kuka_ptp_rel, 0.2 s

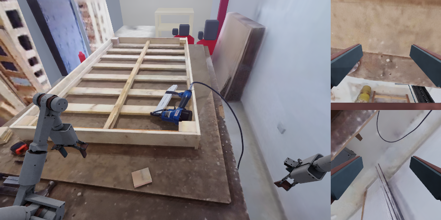R joints 110 -53 -82 -119 41 120 -26, 425 -471 117, 30 -2 -95, 59 -78 20, 78. L joints -115 -85 103 -113 -12 136 -18, 522 410 127, 0 2 -100, -1 -100 -2, 78. Torso joints 625. Base. Head 0 40. Camera 112 2 743, 77 0 -64, 0 -100 -1

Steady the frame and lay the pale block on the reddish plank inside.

SET_base({forward 9.7, left 2.9, turn_left -0.62})
